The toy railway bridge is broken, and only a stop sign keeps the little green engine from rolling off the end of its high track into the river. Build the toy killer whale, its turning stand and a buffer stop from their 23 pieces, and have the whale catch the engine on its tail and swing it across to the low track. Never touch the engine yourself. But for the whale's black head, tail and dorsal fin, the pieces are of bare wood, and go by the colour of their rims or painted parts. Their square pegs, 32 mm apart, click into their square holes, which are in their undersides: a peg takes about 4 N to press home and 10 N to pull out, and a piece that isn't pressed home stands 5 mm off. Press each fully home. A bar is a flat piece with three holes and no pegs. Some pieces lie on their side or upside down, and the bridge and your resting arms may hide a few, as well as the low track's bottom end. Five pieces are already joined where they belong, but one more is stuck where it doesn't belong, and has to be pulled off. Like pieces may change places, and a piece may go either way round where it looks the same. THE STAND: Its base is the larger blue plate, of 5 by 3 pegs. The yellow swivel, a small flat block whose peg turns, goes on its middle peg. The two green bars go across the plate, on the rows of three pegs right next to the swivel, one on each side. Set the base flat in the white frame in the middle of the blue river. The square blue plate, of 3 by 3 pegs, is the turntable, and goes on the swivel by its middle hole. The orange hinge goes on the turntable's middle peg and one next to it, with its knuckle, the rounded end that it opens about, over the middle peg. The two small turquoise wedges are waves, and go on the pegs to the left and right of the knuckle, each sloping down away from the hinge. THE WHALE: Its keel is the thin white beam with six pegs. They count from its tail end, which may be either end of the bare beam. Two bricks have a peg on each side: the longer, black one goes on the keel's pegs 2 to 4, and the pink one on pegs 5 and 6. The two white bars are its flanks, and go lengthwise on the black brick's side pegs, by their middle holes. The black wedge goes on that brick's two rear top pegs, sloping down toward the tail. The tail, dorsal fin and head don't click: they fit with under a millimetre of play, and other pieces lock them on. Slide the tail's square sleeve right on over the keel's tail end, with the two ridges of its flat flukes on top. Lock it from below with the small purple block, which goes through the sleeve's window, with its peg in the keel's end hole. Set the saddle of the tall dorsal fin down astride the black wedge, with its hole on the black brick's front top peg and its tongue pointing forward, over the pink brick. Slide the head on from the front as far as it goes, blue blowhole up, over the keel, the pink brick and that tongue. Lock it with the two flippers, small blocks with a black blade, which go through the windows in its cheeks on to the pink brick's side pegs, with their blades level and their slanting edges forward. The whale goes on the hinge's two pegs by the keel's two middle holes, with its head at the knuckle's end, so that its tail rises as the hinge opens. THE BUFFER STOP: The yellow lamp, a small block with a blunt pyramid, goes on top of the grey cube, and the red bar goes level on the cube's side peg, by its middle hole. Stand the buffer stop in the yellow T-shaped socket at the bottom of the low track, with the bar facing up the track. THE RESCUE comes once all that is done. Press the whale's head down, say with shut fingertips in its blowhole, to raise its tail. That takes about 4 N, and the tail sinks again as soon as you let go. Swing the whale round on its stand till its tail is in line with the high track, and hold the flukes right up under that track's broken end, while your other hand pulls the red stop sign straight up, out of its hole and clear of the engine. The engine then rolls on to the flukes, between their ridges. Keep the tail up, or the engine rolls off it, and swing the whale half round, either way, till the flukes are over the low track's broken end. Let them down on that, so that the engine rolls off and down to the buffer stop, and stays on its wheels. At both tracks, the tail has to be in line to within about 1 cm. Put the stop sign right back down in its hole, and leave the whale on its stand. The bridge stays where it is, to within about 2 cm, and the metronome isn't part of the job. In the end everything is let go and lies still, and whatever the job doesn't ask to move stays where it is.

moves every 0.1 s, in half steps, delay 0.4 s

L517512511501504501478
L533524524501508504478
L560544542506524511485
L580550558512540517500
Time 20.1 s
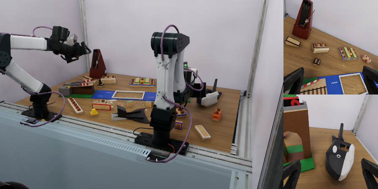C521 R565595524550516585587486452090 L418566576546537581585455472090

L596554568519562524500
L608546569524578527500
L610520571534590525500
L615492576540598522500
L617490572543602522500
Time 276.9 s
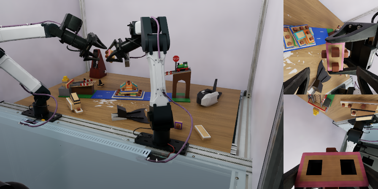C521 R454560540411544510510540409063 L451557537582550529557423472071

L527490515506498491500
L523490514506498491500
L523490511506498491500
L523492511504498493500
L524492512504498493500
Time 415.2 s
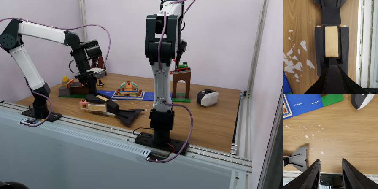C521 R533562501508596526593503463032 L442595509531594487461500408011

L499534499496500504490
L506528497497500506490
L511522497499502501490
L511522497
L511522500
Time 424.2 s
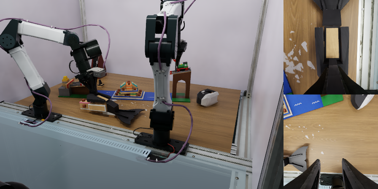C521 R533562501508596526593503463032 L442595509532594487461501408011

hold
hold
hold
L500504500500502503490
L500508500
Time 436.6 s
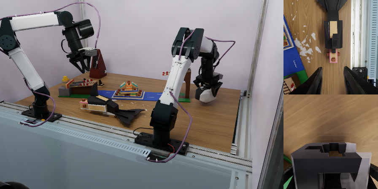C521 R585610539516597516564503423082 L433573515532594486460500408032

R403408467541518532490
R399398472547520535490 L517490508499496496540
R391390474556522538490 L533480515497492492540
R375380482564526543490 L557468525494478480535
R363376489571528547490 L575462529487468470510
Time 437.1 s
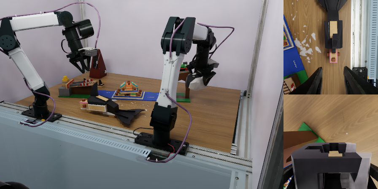C521 R569589531506593536555527421082 L433573515532594486460500408032

R349380509573528551490 L585456530480454458506
R336386527574526553490 L594448533477446449500
R339404556571526553490 L601444534474440441500
R348420573569528553490 L599442533472436437500
R375434585561530546490 L597444533472436434500
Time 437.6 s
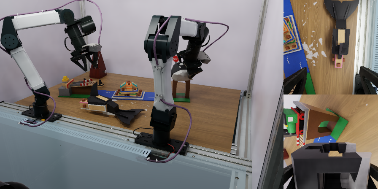C521 R549573523495579562534559427082 L440568519541591489469502405080

R401438590557534542490 L598440534472436434500
R429434584551536533490 L601440537477438435500
R444432577548534528490 L602440541478440439500
R458436566538528521490 L598448545481446445500
R468442553531522517490 L597456547484450451500
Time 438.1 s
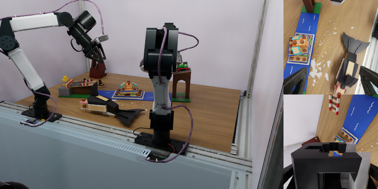C521 R515567529481554582510584447082 L455561525569573499504494400080

R486446537526518511490 L587480543488462463500
R499446524523516508490 L575498534493474476500
R504444516521512507490 L548500525497484483500
R504446513520510505490 L528498517500488489500
R500450511517506505490 L514492508501492490500
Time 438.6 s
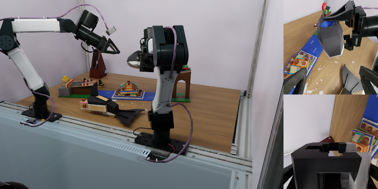C521 R502565540485540590496591459082 L470553530585552513527479406080

R499450510517506505490 L509494506501494493500
R497454509516504504490 L509498506501496493500
R499458507514502503490 L507500504501496496500
R500466506511502503490 L506502503
R500476503507500501490 L503506503
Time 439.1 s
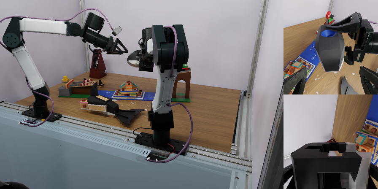C521 R502564542489537592493592462082 L478554533587546519534474410080

R500488500 L503508500
R500496497 L500508500
L500506500
hold
hold
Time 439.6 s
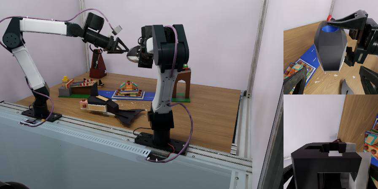C521 R502559543490531595490594468082 L479553534588543521535473410080

hold
R500504497
R499506499
R499506499
R499506499
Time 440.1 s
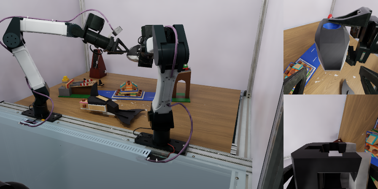C521 R502558543490530595490595469082 L479553534588543522535473410080

R500506500
R500506500
R500506500
R500504500
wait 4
L518508504
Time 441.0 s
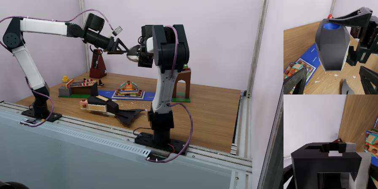C521 R502558543490531595490594468082 L479553534588543522535473410080

L540516508
L557524513
L564512515
L554484513506500489500
L548466514507500484500
L544458512507498482500
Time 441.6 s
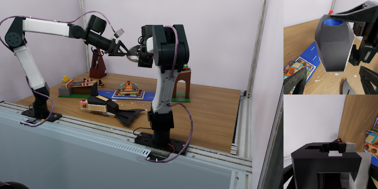C521 R502558543490531595490594468082 L481558534586547521536474411080

L541462512505498483500
L535470509505498486500
L530470510504498487500
L527466510504498487500
L527464510504498487500
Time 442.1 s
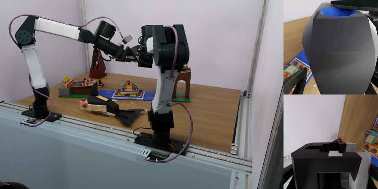C521 R502558543490531595490594468082 L489564536585549520536474410080

L530466510504498487500
L528468508504500487500
R493500499 L526468508504500487500
R489498500 L521466507504500487500
R487498499 L518466507504500487500
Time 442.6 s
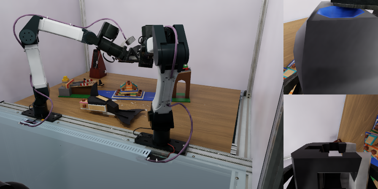C521 R503558543491531595491594468082 L492566537585549520536474410080

R487498499 L518466507504498487500
R487498499 L518466507504498487500
R487498499 L518466507504500487500
R486498500500494503490 L517466505504498487500
R484498499501494504490 L514466505504498487500
R483498500501492504490 L514466505504498487500
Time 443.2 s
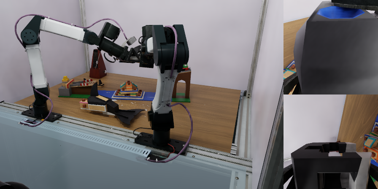C521 R504559543493532595491594468082 L494566537585550520536474410080

R483498500501492504490 L514466505504498487500
R484498499501492504490 L514466505504498487500
R483498500501492504490 L514466505504498487500
R483498500501492504490 L514466505504498487500
R482498499501492504490 L514466505504498487500
R482498499501492504490 L514466505504500487500
R482498499501492504490 L514466505504498487500
R482498499501492504490 L514466505504498487500
R482498499501492504490 L513466504504498487500
R482498499501492504490 L514466505504498487500
R482498499501492504490 L514468505504498487500
R482498499501492504490 L514466505504498487500
R482498499501492504490 L513468504504498487500
R482498499501492504490 L501460501504498487500
R482498499501492504490 L489456500504498487500
R482498499501492504490 L476450496504498487500
R482498499501492504490 L465444493504500487500
R483500497500492503490 L455442489504500487500
R506502500 L445452485501500493500
R527502504500512497490 L439474482
R528502505500514497490 L438496481497500506500
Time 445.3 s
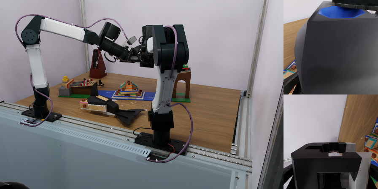C521 R505558543494531595491595469082 L494566537585549520536475410080

R524502504500512497490 L436514482494500511500
R524502504500510497490 L439522482495500514500
R518502501500508497490 L445524485495500514500
R510502501 L453530488495500514500
L455534489495500514500
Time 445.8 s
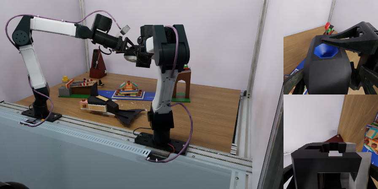C521 R499558542485531594491594468082 L489551536590538523534474410080

L456536491493500516500
L455532489493500516500
L452528489495500514500
L453526491495500514500
L459528491496500513507
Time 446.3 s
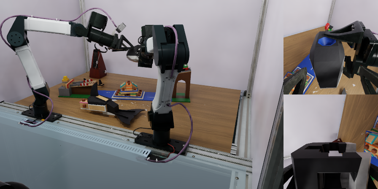C521 R502558543490531595490594468082 L485549535590538523534474409080

L465534493495500514507
L469538495495500514500
L469540495495500514500
L470538496495500514500
L473534496496500513500
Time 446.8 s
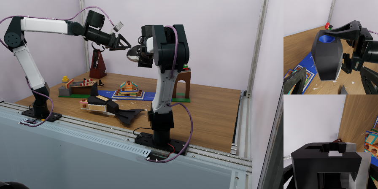C521 R502558543490531595490594468082 L482548534590538523534474410085

L483520497497502509500
L493512496
L499506496
hold
hold
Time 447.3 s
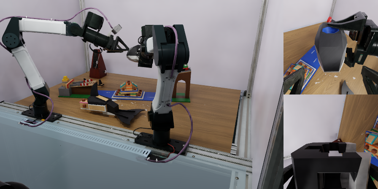C521 R502558543490531595490594468082 L479551534588542523536474410087

hold
hold
R516514507 L507502504500500497494
R534528514 L513506507500498497494
R550532521 L513504507
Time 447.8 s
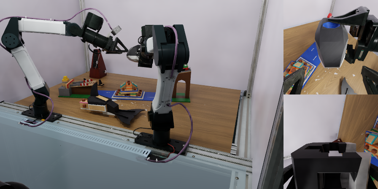C521 R502558543490531595490594468082 L478553533587544521535474410087

R560536522 L514498505
R520518508497494497490 L513496507
R484498496500492497490 L513496507
R460486486500492497490 L513498507
R457480484501492499490 L513498507
R473478485 L511498506
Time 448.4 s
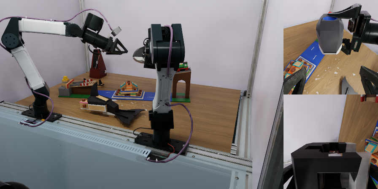C521 R511561546493531595489594468082 L478554533587545521535474410082

R486476486 L509500506
R489478486 L504498504
R486480486
R484480485
R487480485
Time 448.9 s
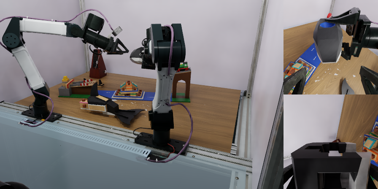C521 R505561545487532594491594467082 L479554533587544521535474410082

R491482486
R497484489500506500490
R501486490499506501490
R503486491
R503484491
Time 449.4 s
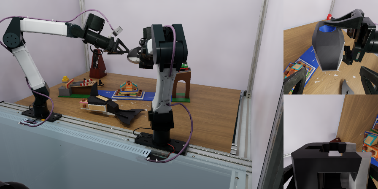C521 R502560544487531594492594468082 L479553533588543521535474410082

R501482493
R501480493
R501482493
R501486496
R501496499
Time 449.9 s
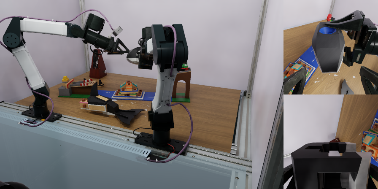C521 R502561544488533594492594466082 L479553533588543521535473410082

R500504500
R499506501
R499506501
R499504501
R499504501
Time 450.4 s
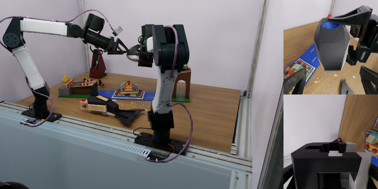C521 R502558543489531595491594468082 L479553533588543521535473410082

R499504501
R499504501
R499504501
R499504501
hold
hold
R501504501
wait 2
L520506503
L538514507
L557522511
L562520511
L552506509501500493500
L547490506503500489500
L541482507503500489500
L538480507503500489500
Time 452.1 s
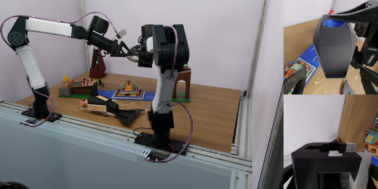C521 R502558543489532594491594467082 L484559535586547521537474411082

L534486505503500489500
L527488501503502491500
L525488500503502491500
L525488500503502491500
L528488500503502491500
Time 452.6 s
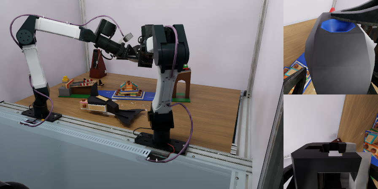C521 R502558543489532594491594467082 L491562537585548522537474411082

L525488500503502491500
L521486498503502491500
L514482497503502491500
L511480497503500491500
L511480497503502491500
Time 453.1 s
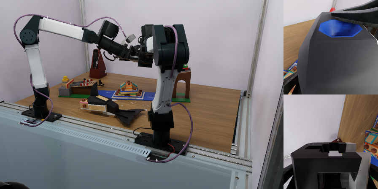C521 R502558543489531594491594468082 L493563538585547522537474411082

L511480497503502491500
L510482496501502493500
L507488498
L504496499
hold
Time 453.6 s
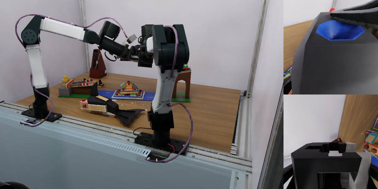C521 R502558543489531594491594468082 L495563538586546522537474411082

L499506499
L499506499
L497504500
L497504500
L497504500
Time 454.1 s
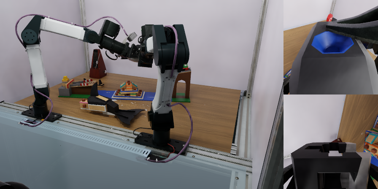C521 R502558543489531594491594468082 L496561538587544522536474410082

L499504499
L499504499
L499504499
L497504500
L499506499
L499506499
L499506499
L499506499
L499506499
L499506499
L499506499
L499506499
L499506499
L499506499
L497504500
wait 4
L500498500500498500469
L500498500500498500469
L500498500500500500480
L500498500499500499488
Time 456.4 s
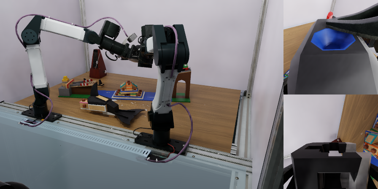C521 R502558543489531594491594468082 L496562538587544522536474410082

L500498500499500499488
L500498500500500500488
R500500500500500500514
R500500500500500500508
R500500500500500500507
hold
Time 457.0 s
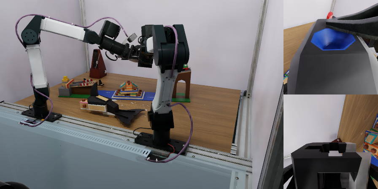C521 R502558543489531594491594468082 L496562538587544522536473410063

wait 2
R501498487
R502494472
R505490460
R506486450
R505488449
R505488449
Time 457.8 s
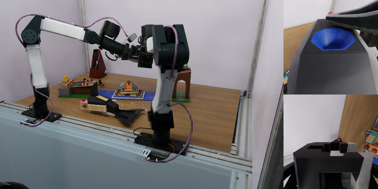C521 R502558543489531595491594468088 L496562538587545522536473411063

R504488450
R505488449
R503492439497498497500
R503502431494496494500 L501496501
R495518417501482479500 L501494501
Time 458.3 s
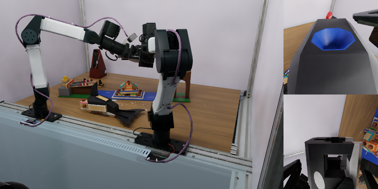C521 R503555536489530595491595469089 L496562537587544521536473411063

R485528407507470465500 L501494501
R473548410514456449500 L501494501
R464556420518448442500 L501494501
R457564435522440432500 L501494501
R450568445526436428500 L501494501
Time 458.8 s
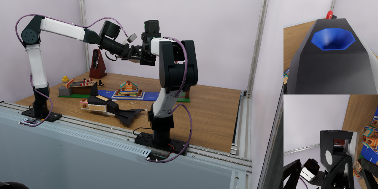C521 R504550524487525596493596474089 L496562537587545521536473411063

R446564453532430425500 L501494501
R440560455537424425500 L501494499
R439552457543422425500 L501496499
R437548458546420424500 L501496499
R434548458547418426500 L501496501
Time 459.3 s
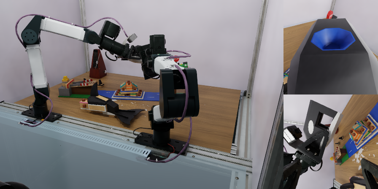C521 R499561510466521592530595489089 L496562538587545521536473411063

R437552461547418426500 L501496501
R440562464544420426500 L501496501
R440568464544420426500
R440574464543422427500
R434576464542422429500
